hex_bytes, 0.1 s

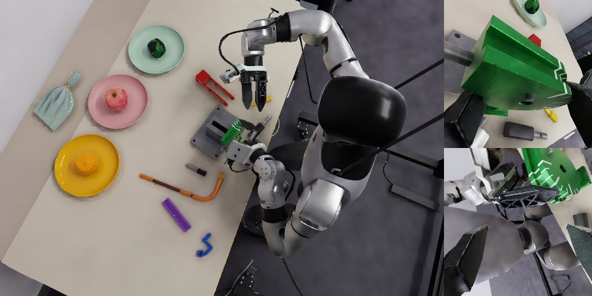R 86 808 368, 2 46 -89, -30 85 43, 80. L 40 867 314, -52 39 76, 44 -64 63, 71. Camera 972, 0 96 30, 100 0 0

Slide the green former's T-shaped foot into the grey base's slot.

800800800800800800000800800800800800800A49
